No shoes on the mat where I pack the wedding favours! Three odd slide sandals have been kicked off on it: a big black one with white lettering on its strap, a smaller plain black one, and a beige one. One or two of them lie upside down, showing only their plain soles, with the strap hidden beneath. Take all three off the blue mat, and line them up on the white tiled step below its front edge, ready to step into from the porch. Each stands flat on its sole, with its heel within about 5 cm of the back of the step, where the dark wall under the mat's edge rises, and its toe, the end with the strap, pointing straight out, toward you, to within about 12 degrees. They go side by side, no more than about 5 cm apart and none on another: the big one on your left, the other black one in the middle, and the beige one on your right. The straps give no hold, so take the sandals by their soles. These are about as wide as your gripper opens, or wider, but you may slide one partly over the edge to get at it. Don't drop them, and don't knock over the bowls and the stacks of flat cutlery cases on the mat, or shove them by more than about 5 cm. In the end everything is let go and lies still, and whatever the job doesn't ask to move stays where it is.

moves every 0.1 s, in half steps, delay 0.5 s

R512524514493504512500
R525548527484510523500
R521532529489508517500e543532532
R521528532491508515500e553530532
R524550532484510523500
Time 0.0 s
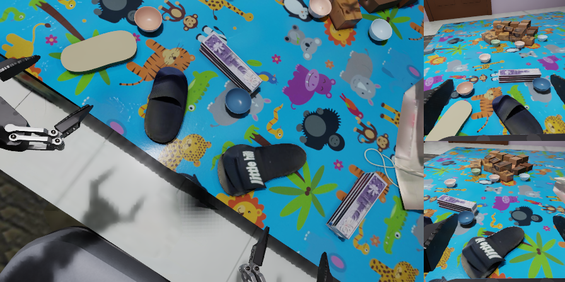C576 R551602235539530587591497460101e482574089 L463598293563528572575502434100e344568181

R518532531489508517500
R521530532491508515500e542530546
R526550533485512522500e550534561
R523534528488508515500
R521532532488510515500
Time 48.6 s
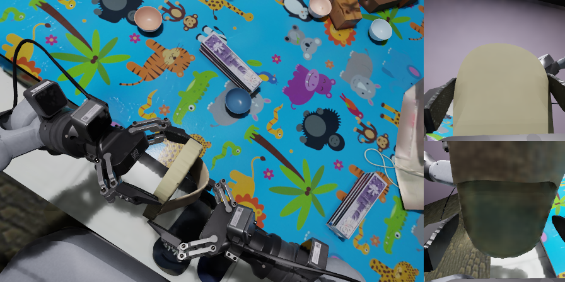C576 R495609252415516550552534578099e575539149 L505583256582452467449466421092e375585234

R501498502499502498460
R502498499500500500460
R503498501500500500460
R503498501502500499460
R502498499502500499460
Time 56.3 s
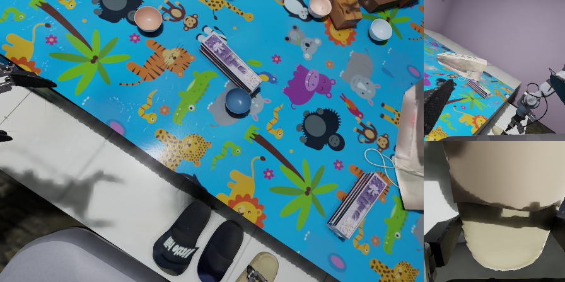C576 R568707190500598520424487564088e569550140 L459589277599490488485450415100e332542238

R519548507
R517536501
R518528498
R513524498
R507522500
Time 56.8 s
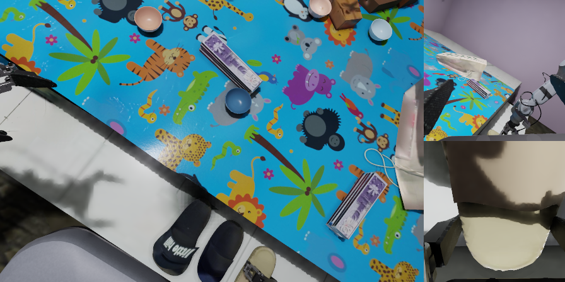C576 R573722192508598515416499554088e562561150 L459589277599490488485450415100e332542238

R506518498
R508516497
R507512496
R505512497
R503512498
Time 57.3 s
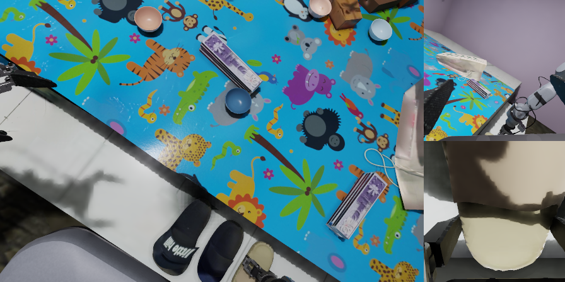C576 R574729193509598515416499554088e556569155 L459589277599490488485450415100e332542238

R503512498
R505506497
R505502497
hold
hold
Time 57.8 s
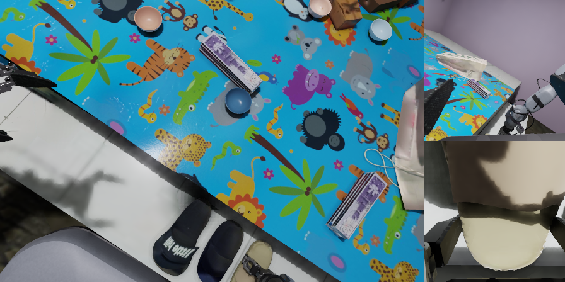C576 R575733193509598515416499554088e552572157 L459589277599490488485450415100e332542238

hold
hold
R502500499500500500514
R500500500500500500513
R500500500500500500511
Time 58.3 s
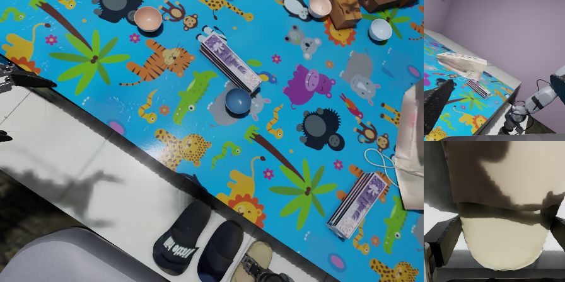C576 R575734193509598515416500554088e550574158 L459589277599490488485450415100e332542238

hold
hold
hold
hold
hold
hold
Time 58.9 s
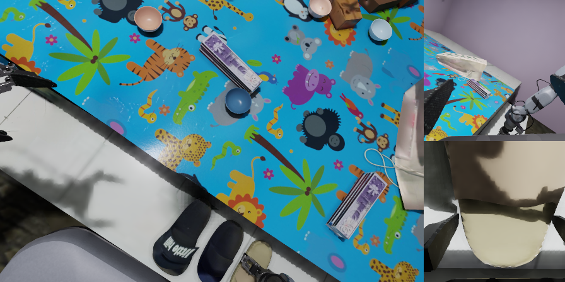C576 R575734193509598515416500554100e551573158 L459589277599490488485450415100e332542238

R501490502
R503480505
R506452506
R503432505
R489408498
R476394492
R471392493506498501500
R476396499511498498500
R477398501512500497500
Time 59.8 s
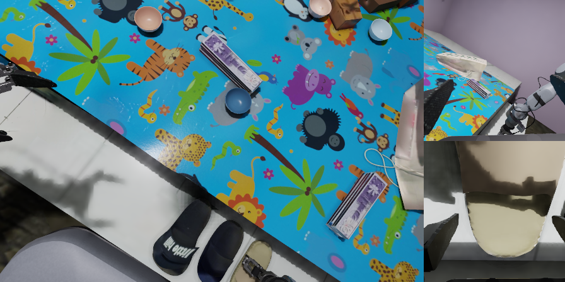C576 R577726192510599514416501555100e558565153 L459589277599490488485450415100e332542238

R483398499511500495500
R486398504511498495500e513436425
R490398507512498497500e505438425
R493398512512500497500
R498396516511500495500
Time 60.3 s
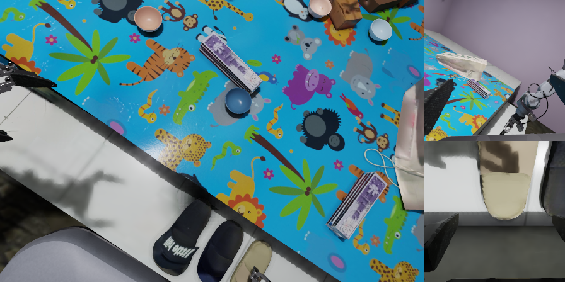C576 R574700189513597519417501555100e571545137 L459589277599490488485450415100e332542238

R500394522513500494500
R502394518513500494500
R498438511508500497500
R498478508
R498496504
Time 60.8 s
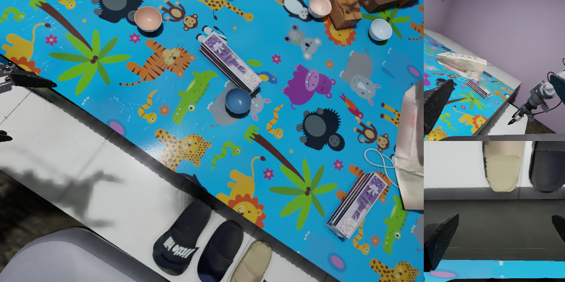C576 R574677189517595526416500554100e573530122 L459589277599490488485450415100e332542238

hold
hold
hold
hold
hold
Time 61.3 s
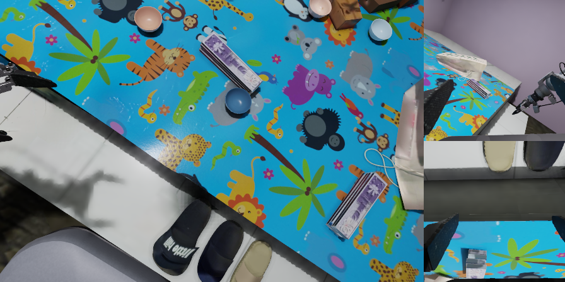C576 R574662191520593532416499554100e572521113 L459589277599490488485450415100e332542238

hold
hold
hold
hold
hold
hold
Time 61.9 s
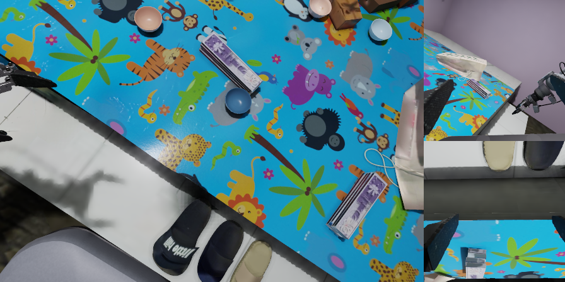C576 R574661192520592532416499554100e572521113 L459589277599490488485450415100e332542238

hold
hold
hold
hold
hold
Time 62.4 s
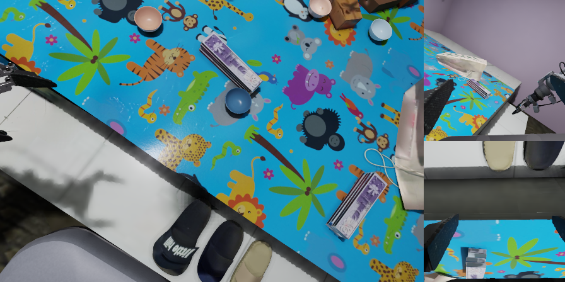C576 R574661192520592532416499554100e572521113 L459589277599490488485450415100e332542238

hold
hold
hold
hold
hold
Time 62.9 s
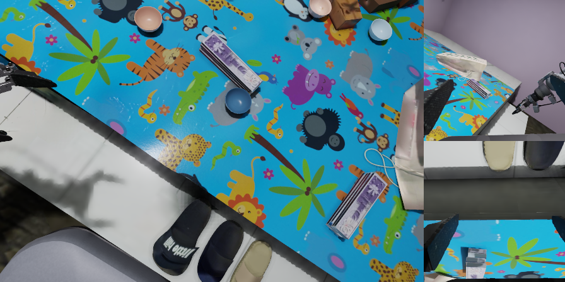C576 R574661192520592532416499554100e572521113 L459589277599490488485450415100e332542238

done
